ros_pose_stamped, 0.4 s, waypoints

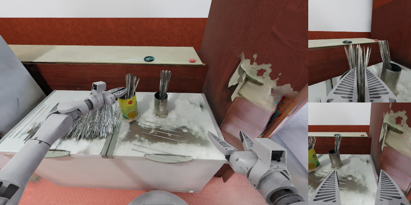R 352 -259 285, 93 1 -36, 1 -100 0, 119. L 703 222 251, 83 -51 -24, -52 -85 2, 19. Base. Camera 60 25 715, 75 1 -67, 1 -100 0
right_pose: {position: {x: 0.3515, y: -0.2587, z: 0.2852}, orientation: {x: -0.824, y: -0.004, z: -0.566, w: 0.002}}
right_gripper: {position: 0.1190}
left_pose: {position: {x: 0.7031, y: 0.2219, z: 0.2508}, orientation: {x: 0.759, y: -0.207, z: 0.592, w: 0.177}}
left_gripper: {position: 0.0189}
base: {forward: 0.0000, left: 0.0000, turn_left: 0.000}

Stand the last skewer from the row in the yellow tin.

right_pose: {position: {x: 0.3516, y: -0.2587, z: 0.2853}, orientation: {x: -0.824, y: -0.004, z: -0.566, w: 0.002}}
left_pose: {position: {x: 0.6758, y: 0.2151, z: 0.2585}, orientation: {x: 0.770, y: -0.278, z: 0.551, w: 0.165}}
left_gripper: {position: 0.0205}
base: {forward: -0.0001, left: 0.0001, turn_left: 0.000}
